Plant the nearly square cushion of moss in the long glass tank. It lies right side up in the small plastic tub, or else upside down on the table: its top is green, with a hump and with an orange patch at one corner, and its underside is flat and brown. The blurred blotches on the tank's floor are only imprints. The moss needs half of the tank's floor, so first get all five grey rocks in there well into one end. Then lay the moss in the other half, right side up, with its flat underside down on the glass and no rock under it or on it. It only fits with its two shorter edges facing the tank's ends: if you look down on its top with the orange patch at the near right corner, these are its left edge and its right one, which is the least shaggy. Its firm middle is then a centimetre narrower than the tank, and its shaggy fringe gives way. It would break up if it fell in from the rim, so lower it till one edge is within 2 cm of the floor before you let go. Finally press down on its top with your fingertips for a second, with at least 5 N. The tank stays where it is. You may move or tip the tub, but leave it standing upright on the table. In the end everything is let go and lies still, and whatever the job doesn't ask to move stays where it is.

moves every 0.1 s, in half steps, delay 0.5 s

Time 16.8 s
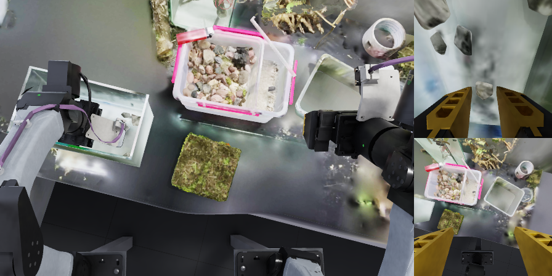C578 R567640287497587549600501504093 L447713296508599508477509403036

L500500504500500500492
L500500504502500499492
L500500504502500499495
L500500504502500499495
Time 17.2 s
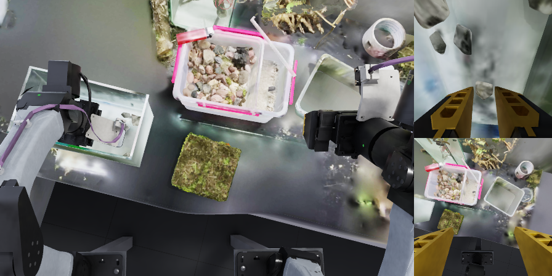C578 R567640287497587549600501504093 L447713296507599508478509403026

L502488503501500497506
L505476504500500493500
L515454502498502482500
L529430501498504473500
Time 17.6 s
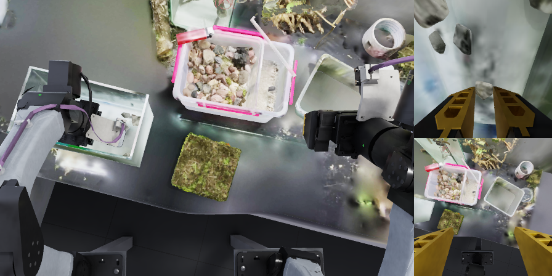C578 R567640287497587549600501504093 L447713296507599507478509403024

L552420493495506458500
L568420484494506449500
L573436473493506448500
L573446473493506448500
L563470480497506457500
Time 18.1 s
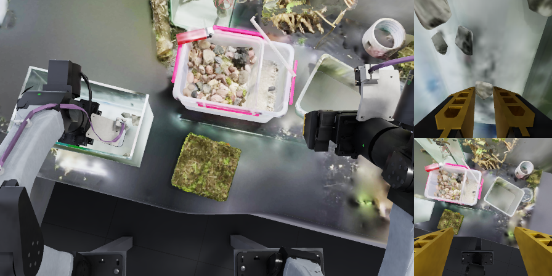C578 R567640287497587549600501504093 L448711297510599507478509403024

L555494482498506463500
L543506483498506473500
L535512488498504478500
L527502498501504483500
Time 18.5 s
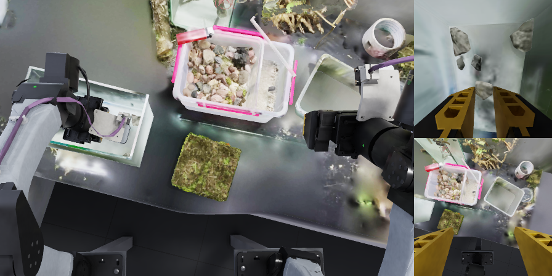C578 R567640287497587549600501504093 L456707296527596503478510403024

L522498501502504485500
L518492498502502487500
L517490497500502488500
L516492495500502488514
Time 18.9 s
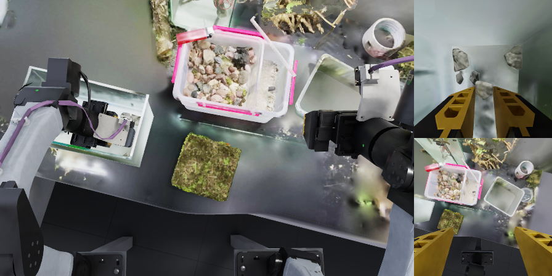C578 R567640287497587549600501504093 L461708293538592501479510403024

L516490495501504490511
L516490495501504490507
L514490496499502491500
L513490494499502491500
